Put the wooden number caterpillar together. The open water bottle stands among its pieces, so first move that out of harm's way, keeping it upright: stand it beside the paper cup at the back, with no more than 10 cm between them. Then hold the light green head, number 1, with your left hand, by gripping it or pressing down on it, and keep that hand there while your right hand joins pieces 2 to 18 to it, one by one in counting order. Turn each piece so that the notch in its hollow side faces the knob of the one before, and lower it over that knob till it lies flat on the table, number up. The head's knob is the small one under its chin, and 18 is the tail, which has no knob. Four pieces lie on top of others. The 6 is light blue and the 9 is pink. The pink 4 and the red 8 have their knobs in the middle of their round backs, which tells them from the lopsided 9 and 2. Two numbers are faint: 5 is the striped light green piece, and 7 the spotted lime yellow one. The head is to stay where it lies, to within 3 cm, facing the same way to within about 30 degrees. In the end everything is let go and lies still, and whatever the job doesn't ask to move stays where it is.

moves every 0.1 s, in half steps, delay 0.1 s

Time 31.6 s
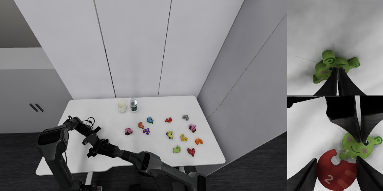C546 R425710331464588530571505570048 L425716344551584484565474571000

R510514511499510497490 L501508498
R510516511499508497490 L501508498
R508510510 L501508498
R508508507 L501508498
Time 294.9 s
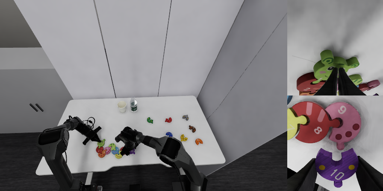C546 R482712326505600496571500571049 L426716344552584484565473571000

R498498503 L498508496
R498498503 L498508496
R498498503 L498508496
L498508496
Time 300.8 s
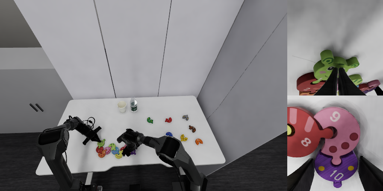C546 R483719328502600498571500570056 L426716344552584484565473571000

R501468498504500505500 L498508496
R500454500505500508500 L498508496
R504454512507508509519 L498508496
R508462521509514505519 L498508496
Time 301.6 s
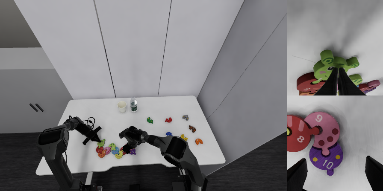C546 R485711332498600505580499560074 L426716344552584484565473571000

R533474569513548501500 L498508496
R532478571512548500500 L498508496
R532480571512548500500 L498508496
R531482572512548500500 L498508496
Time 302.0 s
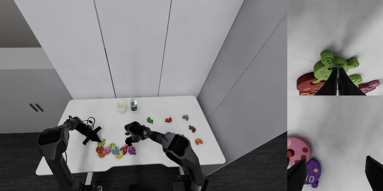C546 R490709341500599511591496540074 L426716344552584484565473571000

R535490570513550498500 L498508496
R538496569511550497500 L498508496
R538496569511550497500 L498508496
R537494571513548498500 L498508496
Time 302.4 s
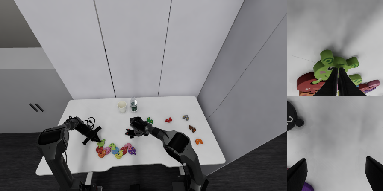C546 R495707353503598518599494512074 L426716344552584484565473571000

R539494572513548498500 L498508496
R540494570514548499500 L498508496
R540494570514548499500 L498506496
R540494570514548499500 L498508496
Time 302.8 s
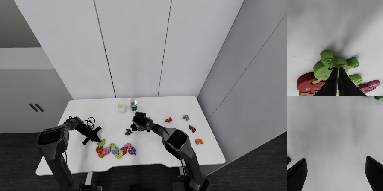C546 R500707362508597523599494489074 L426716344552584484565473571000

R540496570514548499500 L498508496
R541498569516548500500 L498508496
R540502566516546500500 L498508496
R537504559513542501500 L498508496
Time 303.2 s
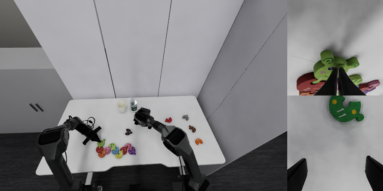C546 R506708374514595528592498462074 L426716344552584484565473571000

R531504549510534499500 L498508496
R528502540508528498500 L498508496
R523502535508524498500 L498508496
R522502529507522500500 L498508496
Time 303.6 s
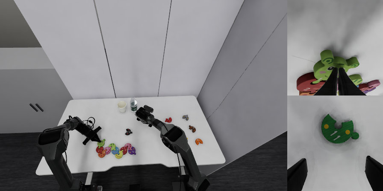C546 R510709381519593531584501446074 L426716344552584484565473571000

R521500527507518500500 L498508496
R519498523505516499500 L498508496
R516498524505514499500 L498508496
R516498524505514499500 L498508496
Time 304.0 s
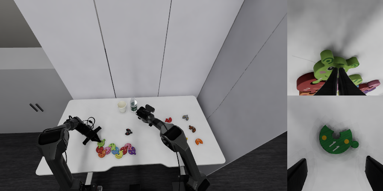C546 R511710384521592532580503440074 L426716344552584484565473571000

R517498522505514499500 L498508496
R516498519503512499500 L498508496
R513496513501508498500 L498508496
R511494509 L498508496
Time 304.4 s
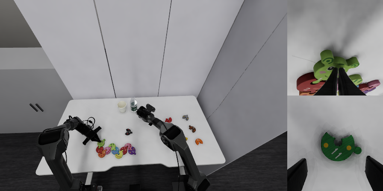C546 R512711387522592533577505436074 L426716344552584484565473571000

R510494506 L498508496
R510494506 L498508496
R509494505 L498508496
R509496505 L498508496
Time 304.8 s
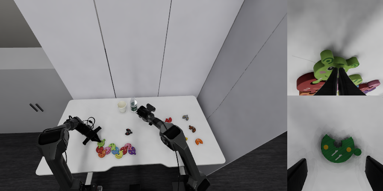C546 R513711387522592533576505435074 L426716344552584484565473571000

R507498504 L498508496
R503500502 L498508496
L498508496
L498508496
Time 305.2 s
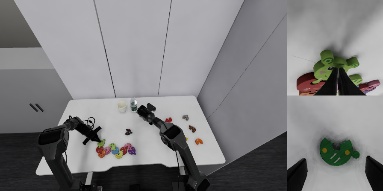C546 R514711388523592532575504434074 L426716344552584484565473571000

L498508496
R511506509 L498508496
R524514519500504500500 L498508496
R525530520497504498500 L498508496
R518540517 L498508496
R507534511497500498500 L498506496
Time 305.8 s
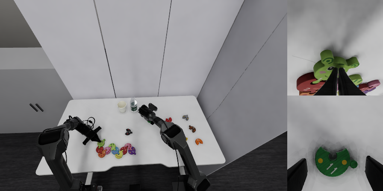C546 R517713390526592531573502432074 L426716344552584484565473571000

R499522506 L498508496
R495512504 L498508496
R494506506 L498508496
R494502506 L498508496
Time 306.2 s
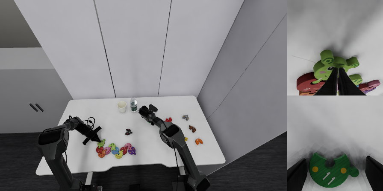C546 R519717390527592528573500431074 L426716344552584484565473571000

R495502504 L498508496
R495500504 L498508496
R495500504502496501492 L498508496
R495500504502496501492 L498508496
R496500502502498501485 L498508496
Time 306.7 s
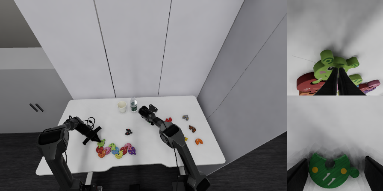C546 R519718390527592528573500431069 L426716344552584484565473571000

R496500502500498500485 L498508496
R497500501500498500485 L498508496
R498500499500498500485 L498508496
R498500499500500500492 L498506496
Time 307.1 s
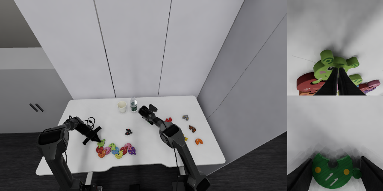C546 R518718391527592529573500432060 L426716344552584484565473571000

R498500499500500500492 L498508496
R501492498500500500492 L498508496
R501484498502500501490 L498508496
R501470498503500502490 L498508496
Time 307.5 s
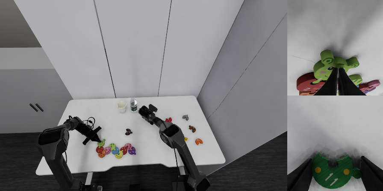C546 R518718391527592529573500432060 L426716344552584484565473571000

R498458499505500503490 L498508496
R501464498 L498508496
R501476498 L498508496
R502488497 L498508496
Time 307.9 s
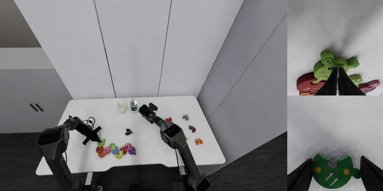C546 R518713391525592532573504432060 L426716344552584484565473571000

R503494495 L498508496
R502494497 L498508496
R502494497 L498508496
R502494497 L498508496
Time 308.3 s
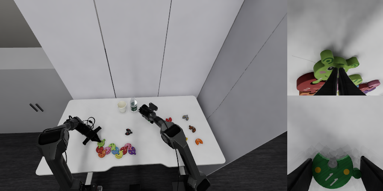C546 R518713391525592532573504432060 L426716344552584484565473571000

R499496497 L498508496
L498508496
L498508496
L498508496
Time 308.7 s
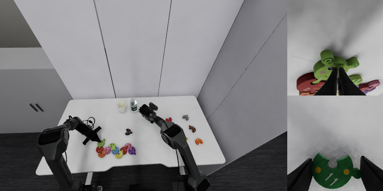C546 R518712391525591532573504432060 L426716344552584484565473571000

R496496491499494502490 L498508496
R492492481497488501490 L498508496
R486484468495476501490 L498508496
R476480458495468501490 L498506496
R464482443493458503490 L498508496
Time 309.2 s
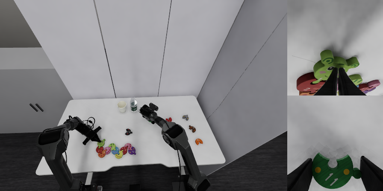C546 R519710387524592531578501437060 L426716344552584484565473571000

R457486435492454505490 L498508496
R455492431491450504490 L498508496
R457498432491450504490 L498508496
R458502430491450504490 L498508496
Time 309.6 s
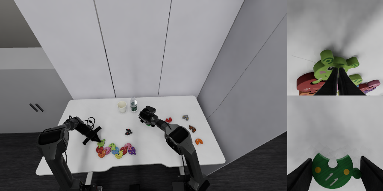C546 R514707377516593532591498459060 L426716344552584484565473571000

R458504430492450505490 L498506496
R456502429492450505490 L498508496
R456502429495450504490 L498508496
R456502429497450505490 L498508496
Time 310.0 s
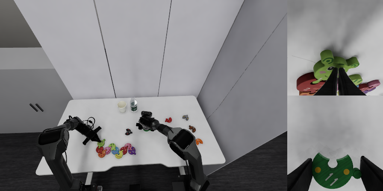C546 R508708365507595530599497486060 L426716344552584484565473571000

R456502429497450505490 L498508496
R456502429499450506490 L498508496
R456502429499450506490 L498508496
R456502429499450506490 L498508496
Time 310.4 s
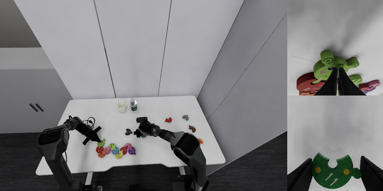C546 R504708355499596529599498511060 L426716344552584484565473571000

R456502429500450507490 L498508496
R459502429500450507490 L498508496
R459502429502452508490 L498508496
R458500430502452508490 L498508496
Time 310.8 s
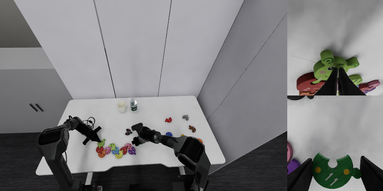C546 R498708343489596527592499539060 L426716344552584484565473571000

R458500430504452509490 L498508496
R459500431505452508490 L498508496
R461500437507456509490 L498508496
R468498453505468508490 L498508496
